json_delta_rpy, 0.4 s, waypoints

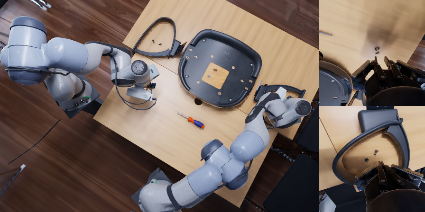R 858 -455 44, 29 -2 -96, 93 22 28, 6. L 307 142 86, -1 -1 -100, -60 80 0, 33. Camera 180 -145 1347, 10 11 -99, 77 -64 0

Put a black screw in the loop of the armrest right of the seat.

{"right": {"position": {"x": 0.2, "y": 0.2, "z": -18.8}, "rotation": {"roll": -0.1, "pitch": 0.1, "yaw": 0.0}, "grip": 0.31}, "left": {"position": {"x": 4.1, "y": -4.5, "z": -57.3}, "rotation": {"roll": 0.3, "pitch": 0.0, "yaw": 14.7}, "grip": 0.37}}
